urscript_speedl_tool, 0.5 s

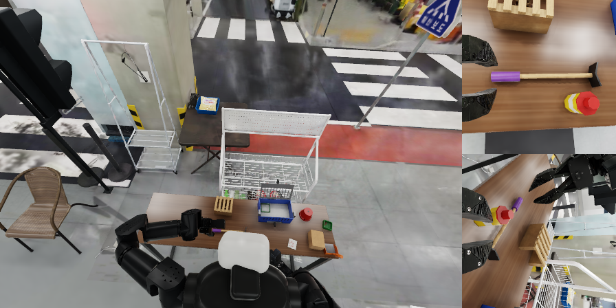R 158 1194 321, -63 33 70, 75 4 66, 27. L -68 1216 400, 27 95 19, -4 20 -98, 33. Camera 1303, 3 77 64, 100 -3 0

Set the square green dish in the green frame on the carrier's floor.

speedl(in_tool([-0.027, 0.200, -0.124, -0.38, -0.24, 0.26]), a=5) # right
rq_move(183) # right
speedl(in_tool([0.000, 0.000, 0.000, 0.00, 0.00, 0.00]), a=5) # left
rq_move(160) # left
